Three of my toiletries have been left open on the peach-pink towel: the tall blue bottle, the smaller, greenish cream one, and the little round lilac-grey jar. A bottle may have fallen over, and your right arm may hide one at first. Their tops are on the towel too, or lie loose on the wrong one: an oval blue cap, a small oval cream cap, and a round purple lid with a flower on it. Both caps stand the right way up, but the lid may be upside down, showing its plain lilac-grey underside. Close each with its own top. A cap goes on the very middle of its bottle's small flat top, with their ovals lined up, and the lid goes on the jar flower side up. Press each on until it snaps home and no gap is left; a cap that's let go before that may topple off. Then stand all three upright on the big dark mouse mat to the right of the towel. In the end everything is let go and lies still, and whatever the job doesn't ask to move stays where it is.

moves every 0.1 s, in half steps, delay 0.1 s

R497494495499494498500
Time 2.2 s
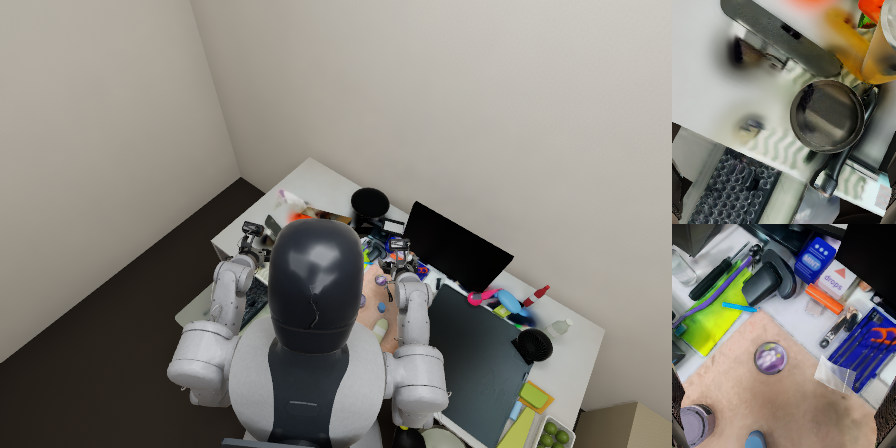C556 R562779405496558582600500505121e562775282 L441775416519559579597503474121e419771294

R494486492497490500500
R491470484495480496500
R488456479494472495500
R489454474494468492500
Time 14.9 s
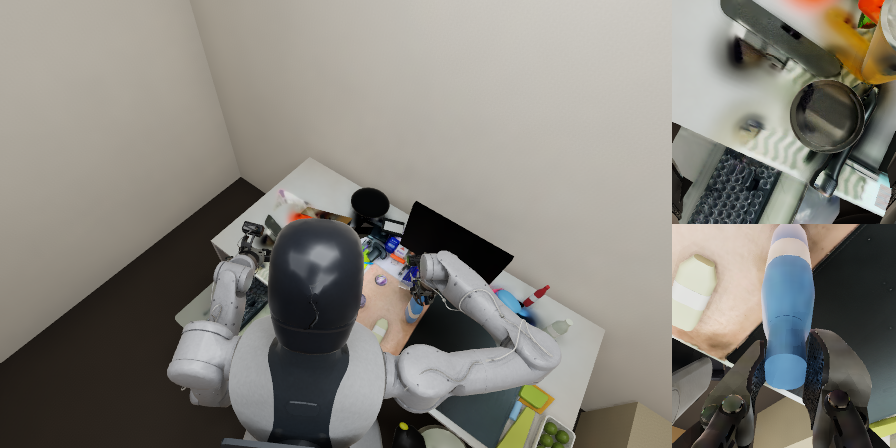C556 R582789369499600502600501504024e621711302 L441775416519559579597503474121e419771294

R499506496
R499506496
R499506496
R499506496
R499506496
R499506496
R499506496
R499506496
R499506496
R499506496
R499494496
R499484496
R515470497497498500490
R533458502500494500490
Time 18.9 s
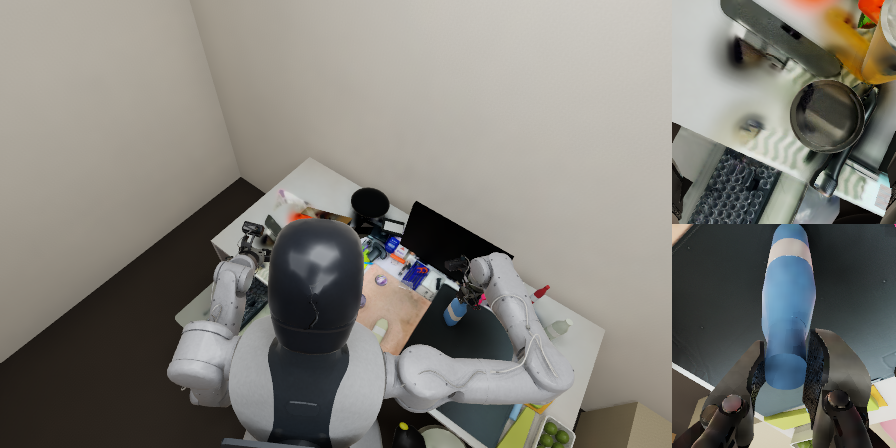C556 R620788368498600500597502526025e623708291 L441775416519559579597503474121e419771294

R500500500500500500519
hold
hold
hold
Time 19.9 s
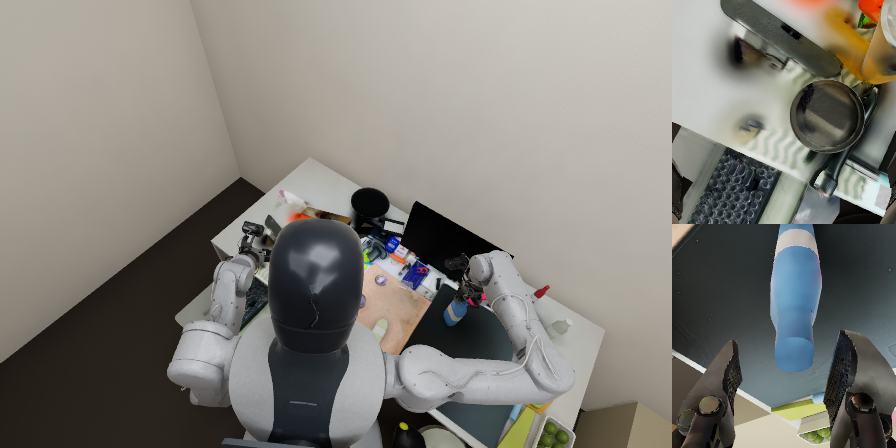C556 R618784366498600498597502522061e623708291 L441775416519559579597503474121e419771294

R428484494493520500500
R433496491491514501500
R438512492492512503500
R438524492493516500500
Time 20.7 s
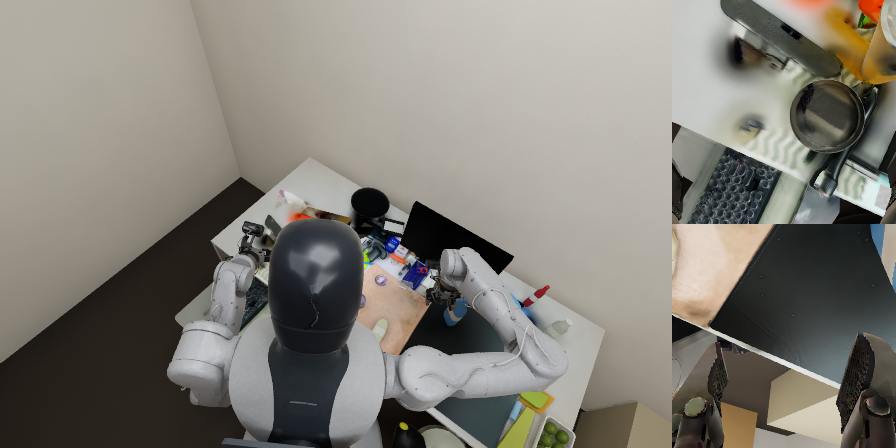C556 R594787362495599488600504495072e622709298 L441775416519559579597503474121e419771294

R435544484490514502500
R436544486490516502500
R435544484490516502500
R435544484491516501500
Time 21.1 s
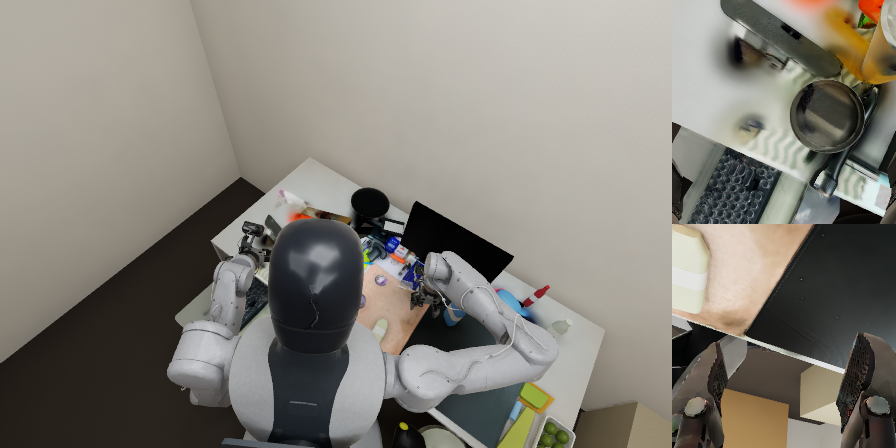C556 R582796360492598483598504481072e620711304 L441775416519559579597503474121e419771294

R435544484491516501500
R437544483490514502500
R436544486490514502500e483518541
R438544487491516501500e481522540
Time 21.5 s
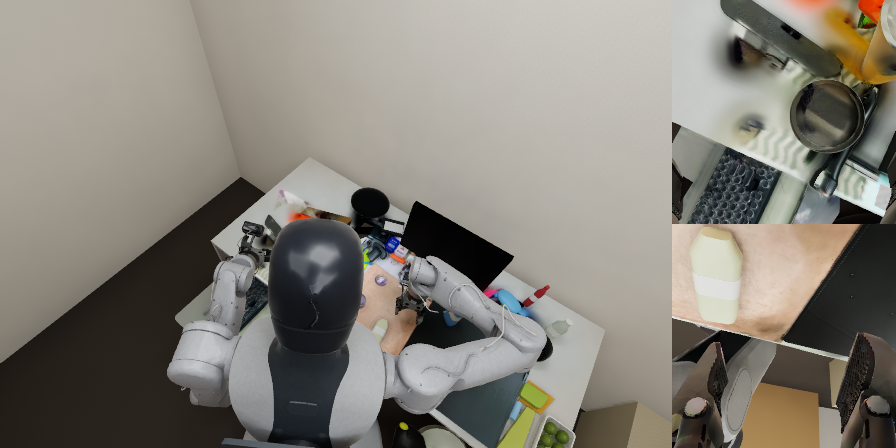C556 R570805357489597478595504469072e618715311 L441775416519559579597503474121e419771294

R441542485490516500500
R462526490493510500500
R472520495494506499500
R471520501497510500500
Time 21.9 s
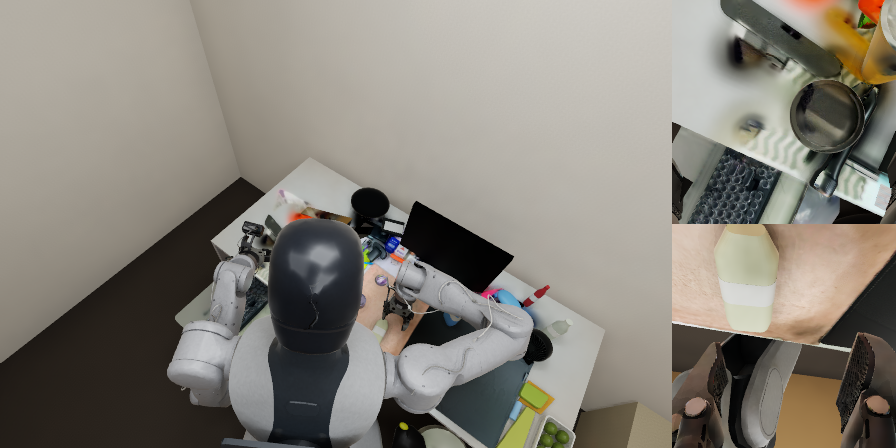C556 R560812354485595473591503459072e615716319 L441775416519559579597503474121e419771294

R471522496496508498500
R476516497497506500500
R480512499497504500500
R486510498
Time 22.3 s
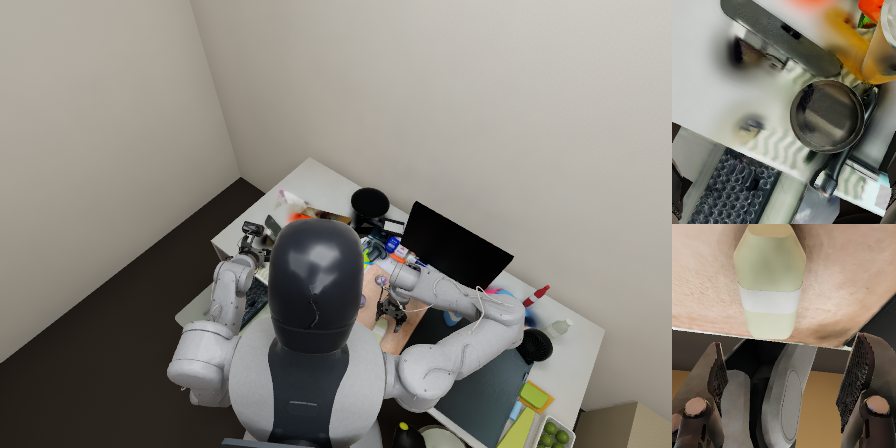C556 R554815353484595472589502454072e612714324 L441775416519559579597503474121e419771294

R489510498497504500500
R488508501
R489510498499504498500e488488521
R487510495e488486521
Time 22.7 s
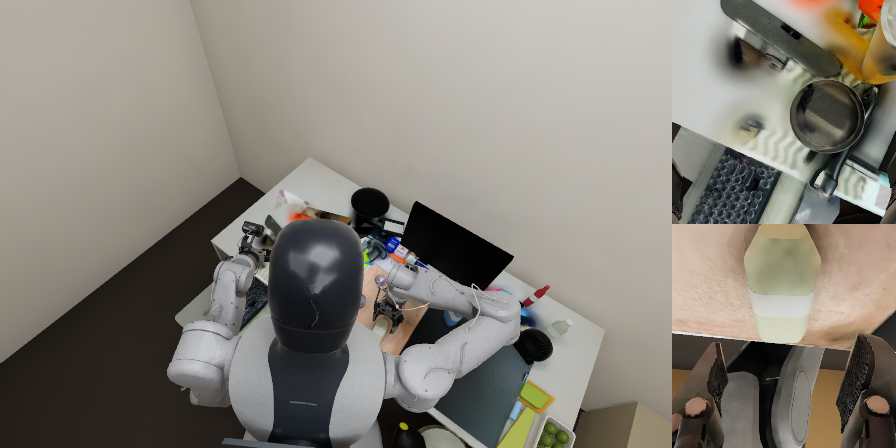C556 R552817353483594472588501452072e610715327 L441775416519559579597503474121e419771294

R490508500499502498500
R493502500
R498502501
Re494488509
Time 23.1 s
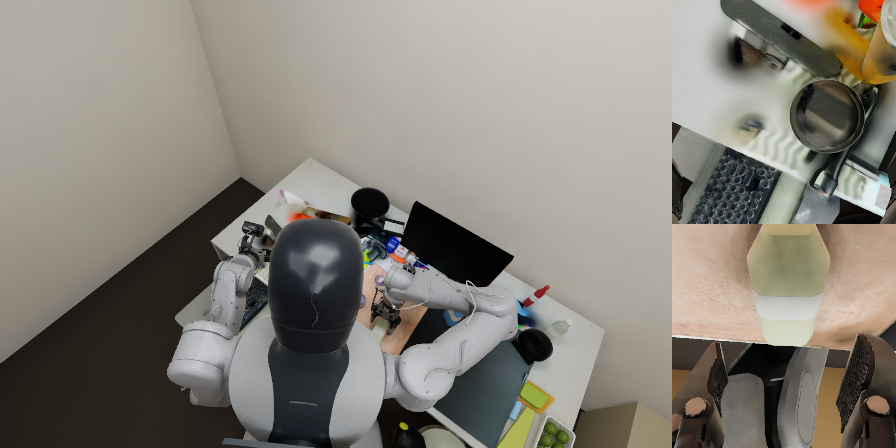C556 R550819352483594471587500450072e609713329 L441775416519559579597503474121e419771294

Re494488509
hold
hold
hold
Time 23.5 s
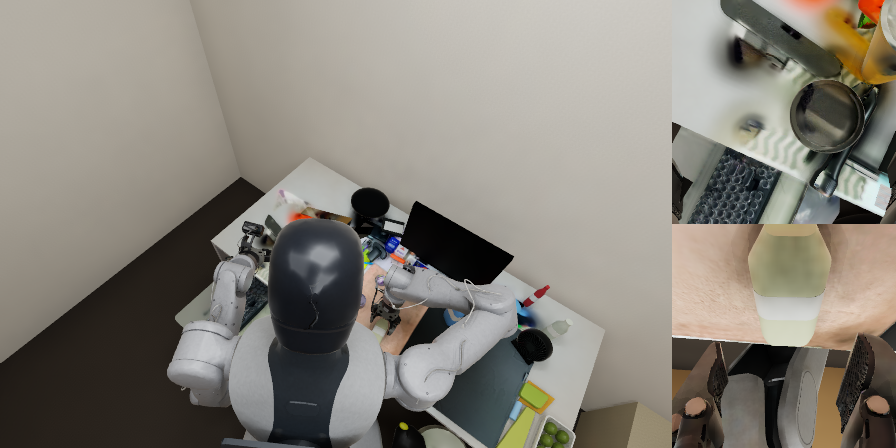C556 R550819353483594471587500450072e608712330 L441775416519559579597503474121e419771294

hold
hold
hold
hold
R500506500
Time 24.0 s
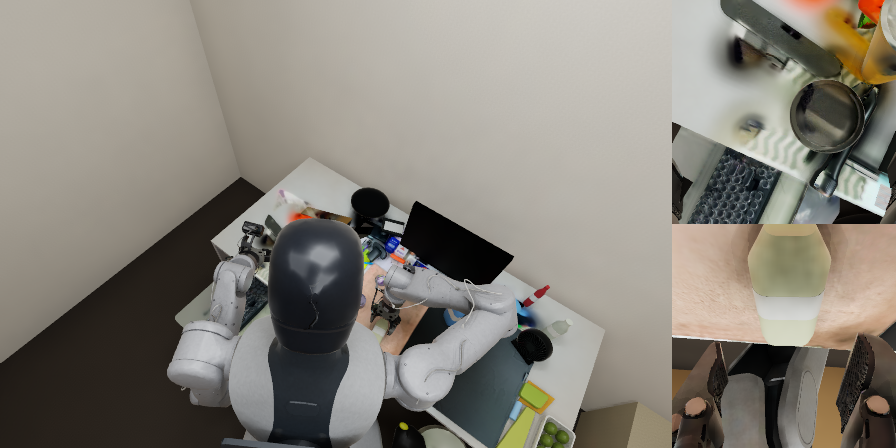C556 R550819352483594471586500450072e608712330 L441775416519559579597503474121e419771294

R499514498
R499528496
R500534493e482496523
R501532492e479492527
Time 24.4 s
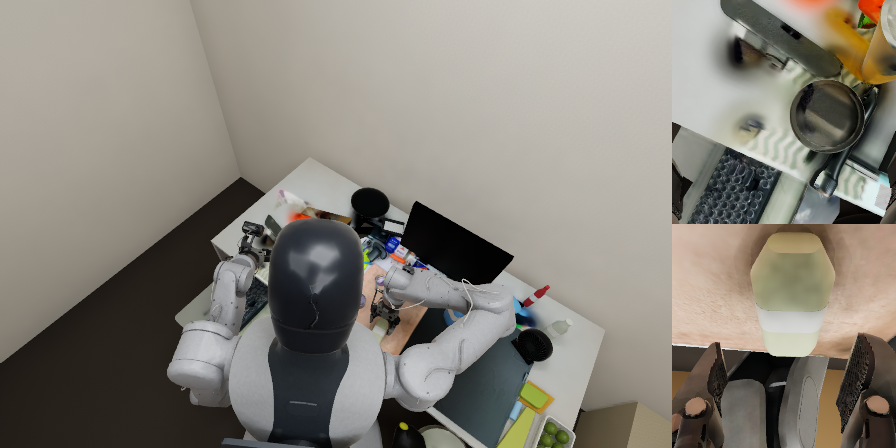C556 R549822353482594471586501449072e607713331 L441775416519559579597503474121e419771294

R506516498
R503512500
R500514500
R500518497e484492519
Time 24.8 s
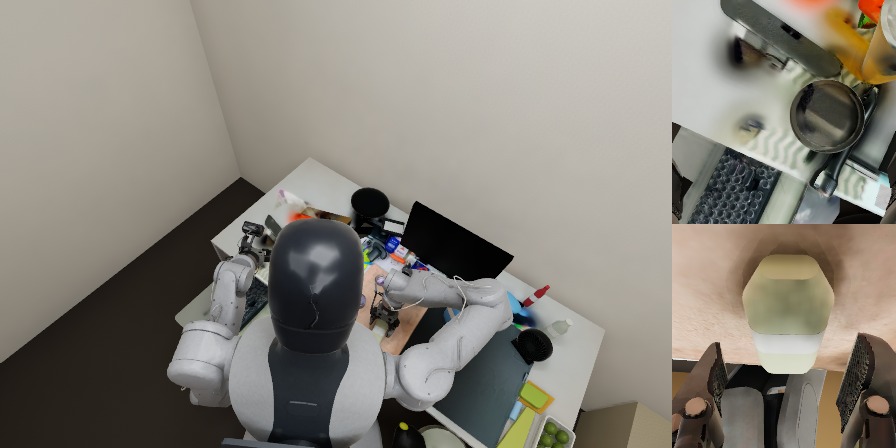C556 R550826353483594471586501450072e605712335 L441775416519559579597503474121e419771294

R499518496e482490523
R504514499
R501512502
R500512500
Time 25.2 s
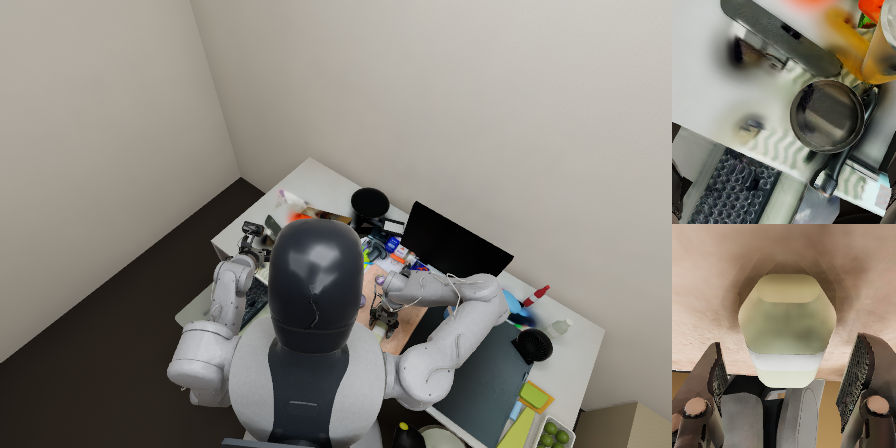C556 R550829352483594471586500450072e602711338 L441775416519559579597503474121e419771294

R499508496498500501460e490496510
R499504496498500501460e491494509
R503500500499498498460
R501500502502500499460
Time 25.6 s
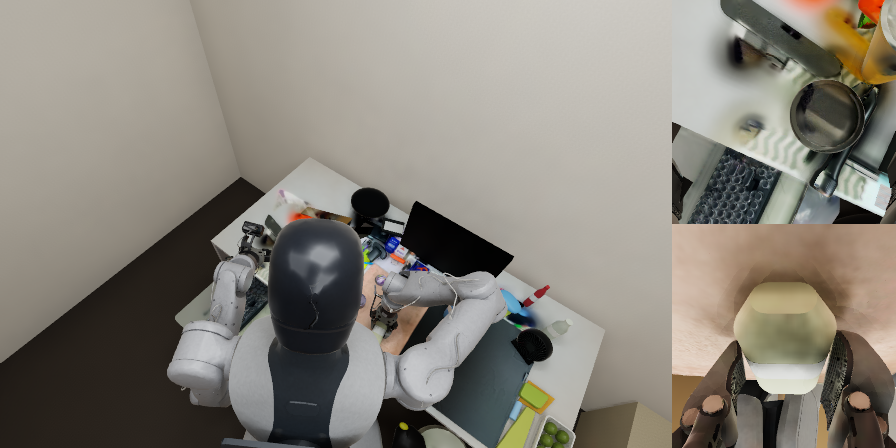C556 R550830352482594470586501450050e601711339 L441775416519559579597503474121e419771294

R500500500500500500460
R502500499500500500460
hold
hold
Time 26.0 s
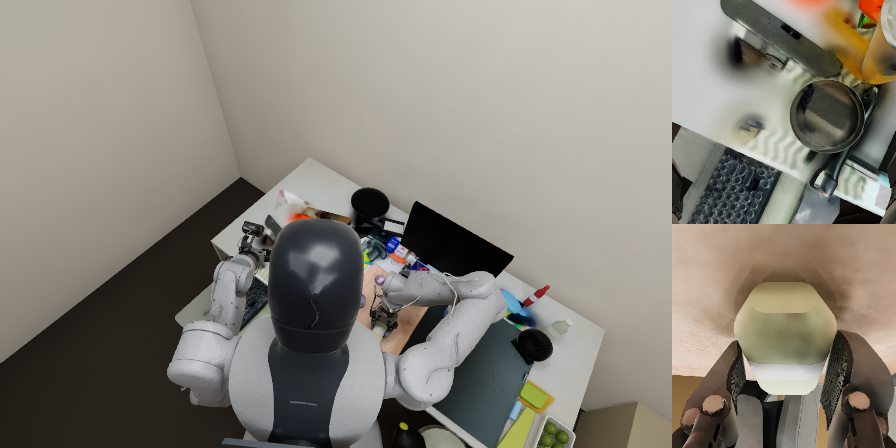C556 R550830352482594470586500450049e601711339 L441775416519559579597503474121e419771294

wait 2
R502488499
R502478499
R510466500509500496490
R520462501516500491490
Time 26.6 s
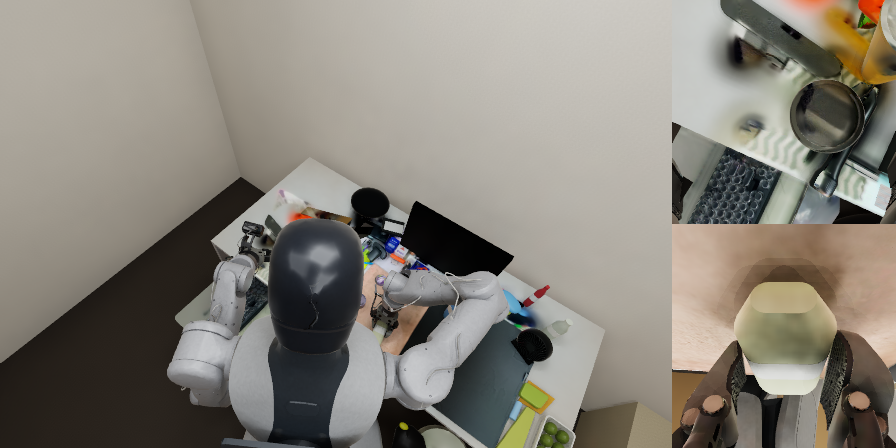C556 R551827352484595472587500450049e602709337 L441775416519559579597503474121e419771294

R532468497524500488490e532458465
R542478497531500485490e533462460
R547482494535498483490
R545484491533498484490
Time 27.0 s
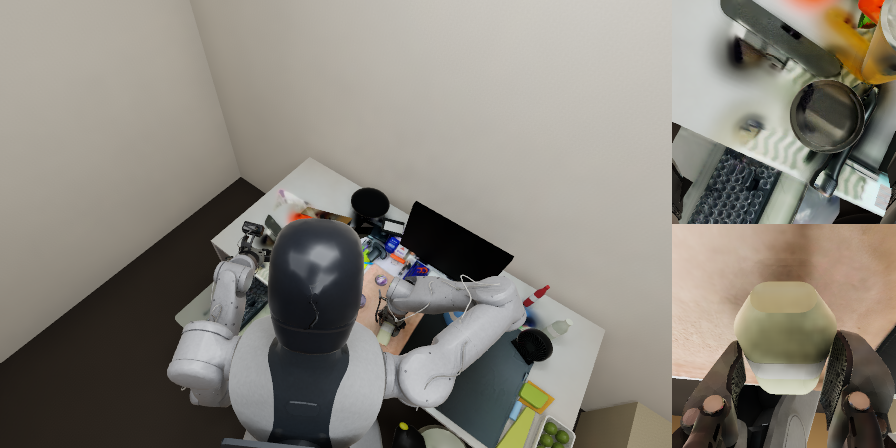C556 R558823353494599491587501451049e609703330 L441775416519559579597503474121e419771294

R545484491534500486490
R546486490534500486490
R546486490533500484490e524492454
R546486490533502484490e517492461
